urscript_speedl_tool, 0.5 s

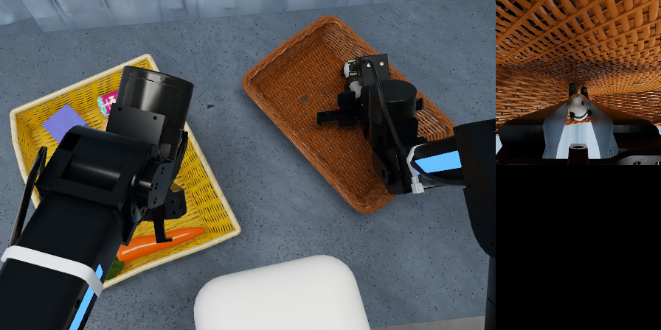R 191 780 405, -10 59 80, -99 1 -13, 26. L -108 577 204, -6 92 38, 12 38 -91, 49. Camera 821, 0 95 33, 100 0 0

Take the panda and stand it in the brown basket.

speedl(in_tool([0.003, 0.000, 0.003, 0.01, 0.01, 0.00]), a=5) # right
rq_move(255) # right
speedl(in_tool([0.000, 0.000, 0.000, 0.00, 0.00, 0.00]), a=5) # left
rq_move(102) # left
